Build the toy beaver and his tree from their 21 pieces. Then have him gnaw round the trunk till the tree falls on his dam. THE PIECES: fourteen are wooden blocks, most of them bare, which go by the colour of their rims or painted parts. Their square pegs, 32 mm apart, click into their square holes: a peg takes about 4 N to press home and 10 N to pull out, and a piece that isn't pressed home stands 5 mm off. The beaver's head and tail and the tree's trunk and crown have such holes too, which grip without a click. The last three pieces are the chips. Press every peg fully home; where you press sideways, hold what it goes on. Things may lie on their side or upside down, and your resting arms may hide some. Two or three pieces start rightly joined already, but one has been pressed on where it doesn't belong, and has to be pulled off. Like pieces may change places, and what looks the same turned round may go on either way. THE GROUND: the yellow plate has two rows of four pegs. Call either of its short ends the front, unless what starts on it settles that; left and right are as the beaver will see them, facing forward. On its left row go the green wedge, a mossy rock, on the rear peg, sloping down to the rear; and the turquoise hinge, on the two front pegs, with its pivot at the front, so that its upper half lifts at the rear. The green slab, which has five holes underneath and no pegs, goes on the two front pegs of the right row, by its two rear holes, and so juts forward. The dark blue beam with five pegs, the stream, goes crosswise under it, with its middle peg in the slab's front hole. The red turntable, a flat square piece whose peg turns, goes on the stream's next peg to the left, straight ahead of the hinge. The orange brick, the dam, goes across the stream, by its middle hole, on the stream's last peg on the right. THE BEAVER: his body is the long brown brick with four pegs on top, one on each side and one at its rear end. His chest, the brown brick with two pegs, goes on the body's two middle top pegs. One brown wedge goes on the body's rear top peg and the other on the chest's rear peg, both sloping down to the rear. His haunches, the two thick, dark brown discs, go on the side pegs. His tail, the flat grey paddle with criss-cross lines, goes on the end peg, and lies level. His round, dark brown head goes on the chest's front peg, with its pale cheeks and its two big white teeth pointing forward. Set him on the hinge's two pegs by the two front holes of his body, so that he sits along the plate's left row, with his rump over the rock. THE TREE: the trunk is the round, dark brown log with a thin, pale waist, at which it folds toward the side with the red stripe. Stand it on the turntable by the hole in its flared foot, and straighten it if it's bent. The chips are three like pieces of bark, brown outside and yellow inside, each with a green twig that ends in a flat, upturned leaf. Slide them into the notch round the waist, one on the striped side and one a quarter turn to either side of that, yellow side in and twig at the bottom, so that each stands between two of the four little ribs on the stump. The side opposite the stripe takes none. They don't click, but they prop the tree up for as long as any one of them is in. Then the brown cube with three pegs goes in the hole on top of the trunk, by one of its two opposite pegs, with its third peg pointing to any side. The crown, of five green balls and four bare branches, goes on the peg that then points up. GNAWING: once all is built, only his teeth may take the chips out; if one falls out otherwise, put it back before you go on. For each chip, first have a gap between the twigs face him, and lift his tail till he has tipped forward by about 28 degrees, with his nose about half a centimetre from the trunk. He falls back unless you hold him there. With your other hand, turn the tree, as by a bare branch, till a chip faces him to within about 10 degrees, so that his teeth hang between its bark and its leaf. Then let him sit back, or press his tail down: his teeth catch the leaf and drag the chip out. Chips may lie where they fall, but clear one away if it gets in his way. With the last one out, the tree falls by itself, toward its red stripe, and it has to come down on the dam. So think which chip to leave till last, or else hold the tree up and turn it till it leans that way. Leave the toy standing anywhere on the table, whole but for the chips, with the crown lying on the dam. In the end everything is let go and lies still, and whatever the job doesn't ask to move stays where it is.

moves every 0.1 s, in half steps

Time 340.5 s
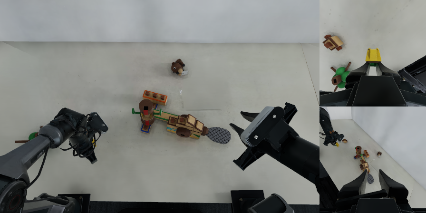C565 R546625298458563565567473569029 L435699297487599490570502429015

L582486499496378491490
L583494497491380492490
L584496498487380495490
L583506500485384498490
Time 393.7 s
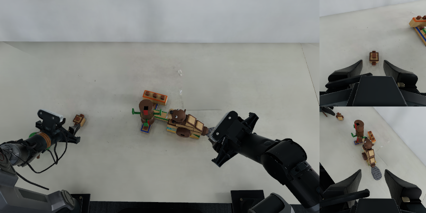C565 R542659303468580550564480574060 L417702323524571566594501465055

L505502496
L505502496
L505502496
L505502496
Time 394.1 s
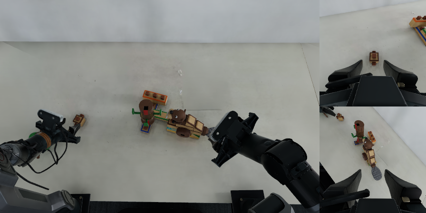C565 R542659302467580550564480574060 L417703323524571566594501465055

L503502495
hold
hold
hold
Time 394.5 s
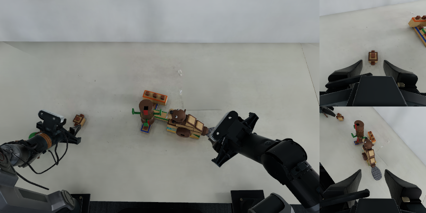C565 R542659303467580550564480574060 L418703322525571566594500465055

hold
L502508508
L505516515
L508522523
L508524530503500499500
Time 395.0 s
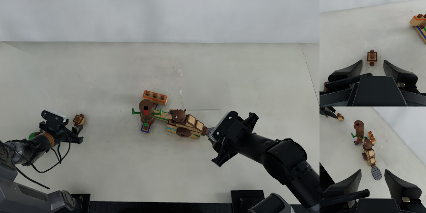C565 R542659303467580550564480574060 L419706323525572565594499465055

L506522534
L502518536
L501512531
L498508527
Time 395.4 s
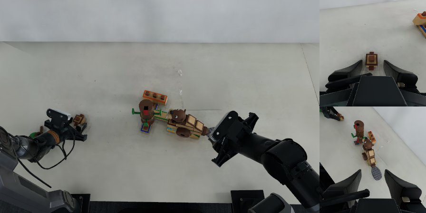C565 R542659303467580550564480574060 L421710327526571565594498465055

L498502520
L497498517
L497496512
L497496512
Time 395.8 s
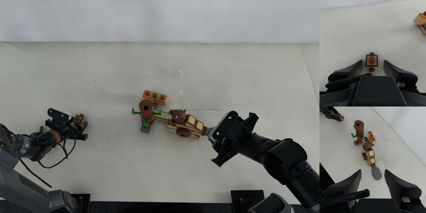C565 R542659303467580550564480574060 L421710328525571565594498465055

L496496511
L496496511
L497496510
L499498506
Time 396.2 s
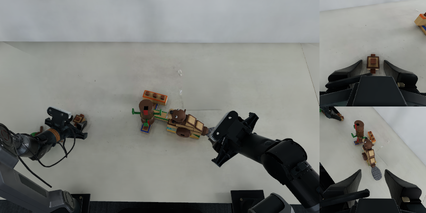C565 R542659303467580550564480574060 L420710329525571566594499465055

hold
hold
hold
L500500500502500501460
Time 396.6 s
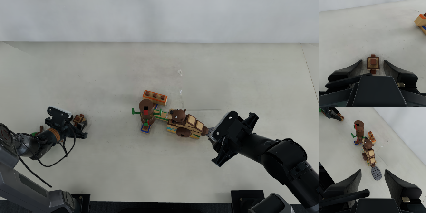C565 R542659303467580550564480574060 L420710329525571566594500465048

L500500500500500500460
L500500500500500500460
L501500498500500500470
L501500498499500502470
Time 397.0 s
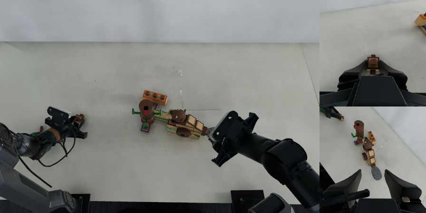C565 R542659303467580550564480574060 L420710329525570567594500465031

L501500498499500502470
hold
hold
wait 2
R484504504503494502500 L498484499
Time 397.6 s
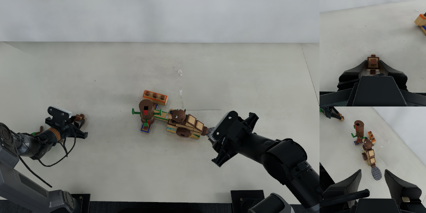C565 R542659303467580550564480574060 L420710329525570567594500465031

R466510506507490504500 L500468500500500500490
R433518508515480511500 L502448508503512515490
R407524509519472515500 L505438519505522531490
R400526505521468516500 L509440540510540559490
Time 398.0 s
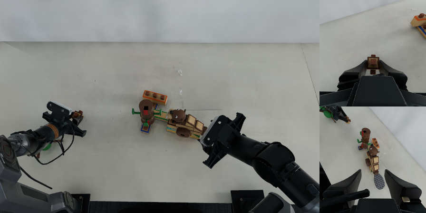C565 R533662303457574552557478579060 L421702331522572566590512457031

R403524497521470516500 L511444557513552577490
R422518492517476514500 L522442566518562589490
R440512491512482511500 L530440568520566594490
R466508494506490506500 L566426570527574589490
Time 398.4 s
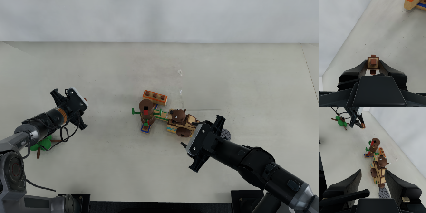C565 R522665302446567551549475584060 L425694340513574567560548436031

R482504499503494502500 L594412573534578582490
R491504499 L585414556524572587490
R494504499 L563424539515560599490
R494504499 L569426521513558602490
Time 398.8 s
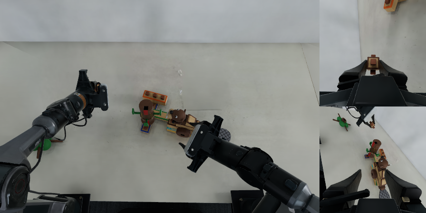C565 R520665302444565551547474584060 L440682350509568572499573431031

R494504499 L587424509509564600490
R496504500 L613422489507570592490
R497502501 L626420473506574589490
L627428448503576587490
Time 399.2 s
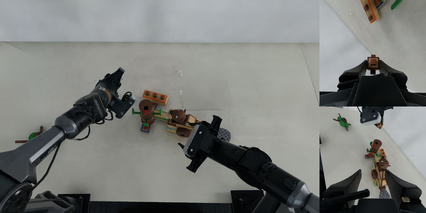C565 R519666302444566551547474585060 L461669348501567574430553452031

L624436433499576585490
L615450416497574581490
L608460405495574578490
L578490416496558563490
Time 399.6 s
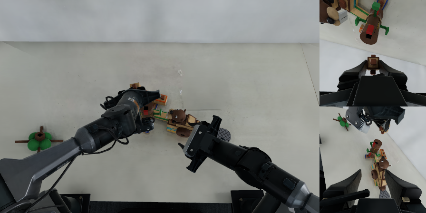C565 R519666302444566551546474585060 L482662334504570571402515491031

L555518432496542546490
L527534460499520525490
L509542480501508514490
L497534494501500510490
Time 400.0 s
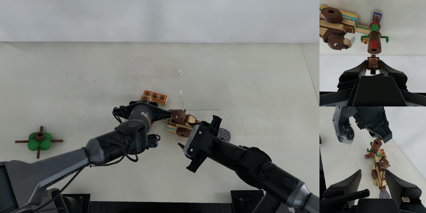C565 R519666302444566551546474585060 L488666327504571570400502504031

L497520501
L498508503
L497504505
L497504505
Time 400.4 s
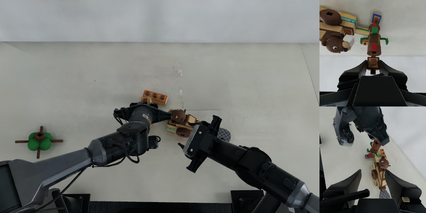C565 R519666302444566551546474585060 L488667327503572570400501504031

L497504505
L498504503
L496502502
hold
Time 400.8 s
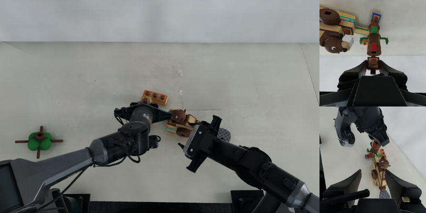C565 R519666302444566551546474585060 L488667327503571570400500504031

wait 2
L494504499498498499490
L491508499497496498490
L491508499
L496506500
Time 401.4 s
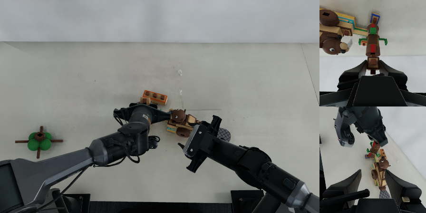C565 R519666302444566551546474585060 L487668327502571570400499504031

L498504499
hold
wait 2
L503500499500498496490
L504500498
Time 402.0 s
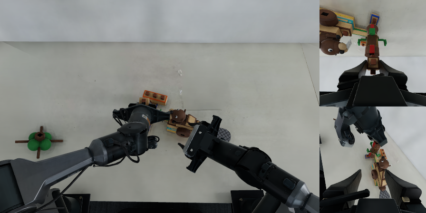C565 R519666302444566551546474585060 L486669327501572570400500502031

hold
hold
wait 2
L503498499498502499490
L505498499
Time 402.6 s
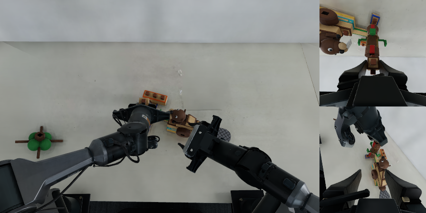C565 R519666302444566551546474585060 L486669327501572569400501501031

L505498499
L504498500
L504496500
L504496500
L504496500
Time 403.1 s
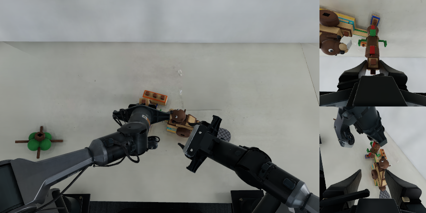C565 R519666302444566551546474585060 L486669326501573569400501501031

L503496502
L503496502
L503496502
L502496501
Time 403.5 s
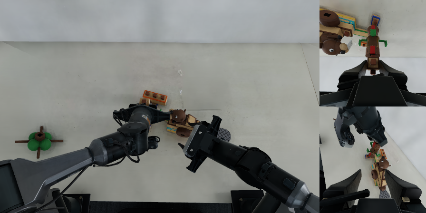C565 R519666302444566551546474585060 L487669327502573569400501502031

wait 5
L500502500
hold
L500504500
L500506500
L499510502
L497512501
